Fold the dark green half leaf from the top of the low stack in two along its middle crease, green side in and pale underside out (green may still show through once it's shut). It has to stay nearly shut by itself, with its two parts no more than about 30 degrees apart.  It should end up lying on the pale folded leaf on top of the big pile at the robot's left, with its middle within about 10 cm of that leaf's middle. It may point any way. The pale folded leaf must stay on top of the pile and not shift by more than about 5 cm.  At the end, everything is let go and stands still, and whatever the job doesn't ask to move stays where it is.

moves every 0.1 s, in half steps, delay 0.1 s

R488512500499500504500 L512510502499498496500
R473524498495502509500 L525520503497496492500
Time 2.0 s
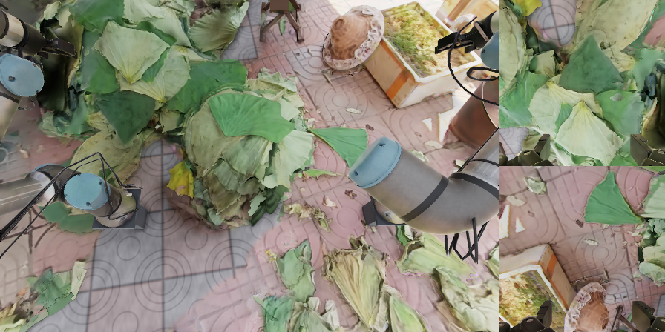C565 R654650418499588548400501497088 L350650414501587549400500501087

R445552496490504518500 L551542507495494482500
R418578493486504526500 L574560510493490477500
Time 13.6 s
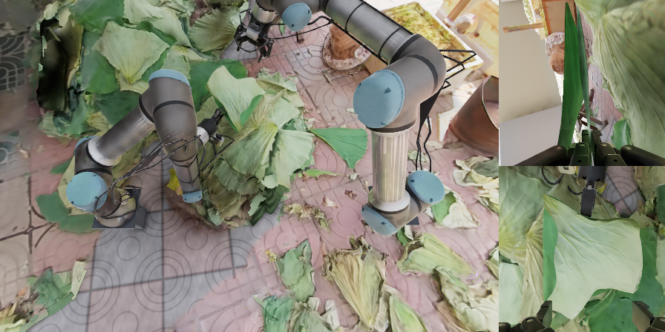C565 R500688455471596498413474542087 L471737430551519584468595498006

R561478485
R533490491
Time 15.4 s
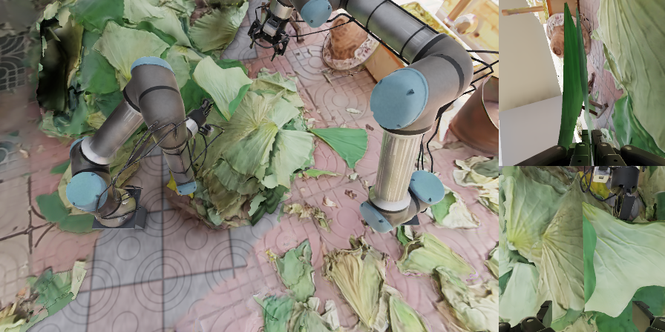C565 R508686453469595497413473542087 L456729440545518588469595496006

L303392607504472497494
L301392607504472497494
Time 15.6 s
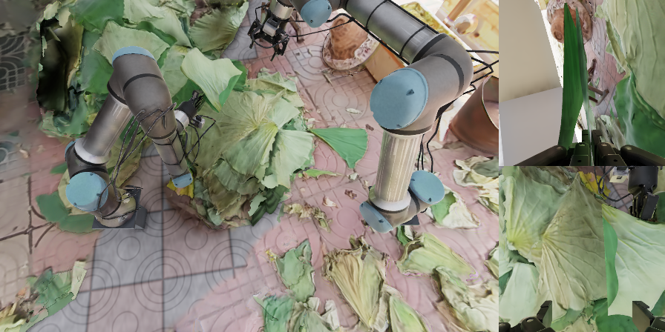C565 R508686453469595497413473542087 L441721448538517591470595495006

L297396610501472496494
L295400610501472496494
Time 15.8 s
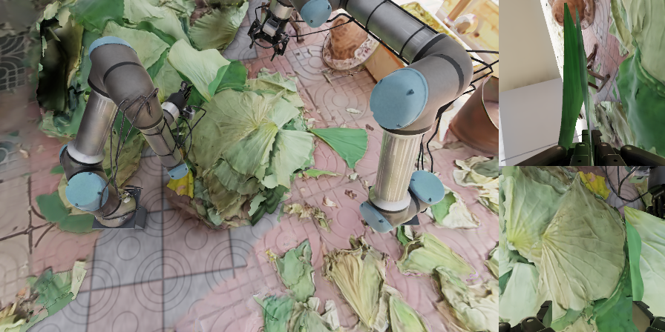C565 R508686453469595497413473542087 L432716453534516592471596494006

L290412613501470496494
L288422615504470497494
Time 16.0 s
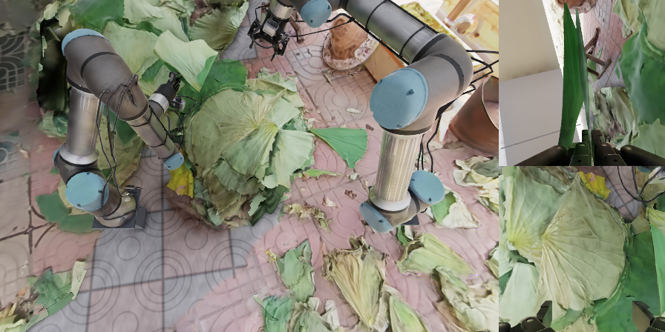C565 R508686453469595497413473542087 L420710460529516594472596492006

L284438618504470497494
L281452618504470497494
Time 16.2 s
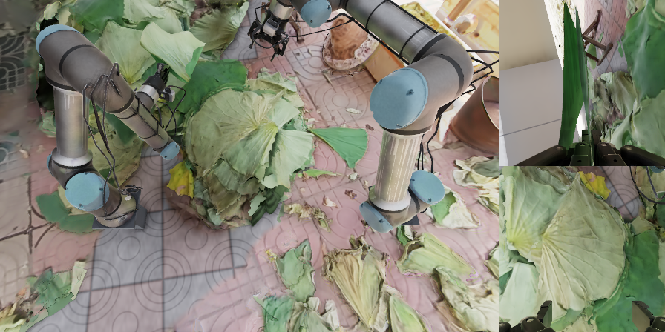C565 R508686453469595497413473542087 L408706467523515596473596491006

L279468620504468497494
L279482620503468495494
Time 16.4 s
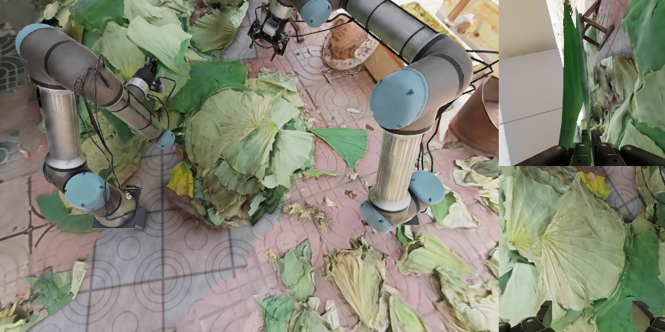C565 R508686453469595497413473542087 L395703474517515597474596490006

L284494616503470495494
L292506613504470497494
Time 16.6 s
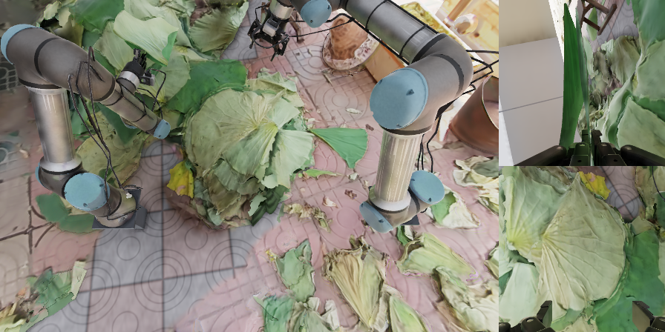C565 R508686453469595497413473542087 L381701481510514599476596489006

L309518602502474498494
L324528596502476498494
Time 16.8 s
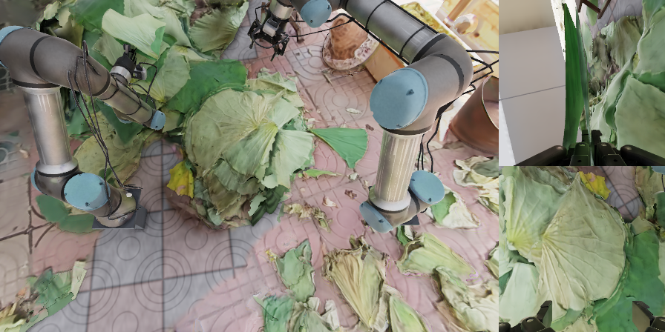C565 R508686453469595497413473542087 L369702488504513599478597488006

L361550574502480498494
L393570558502486498494
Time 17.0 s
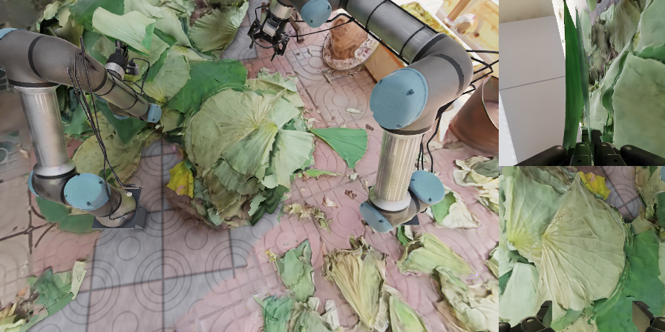C565 R508686453469595497413473542087 L358703494499513599479597488006

L429576538500490500494
L455576525
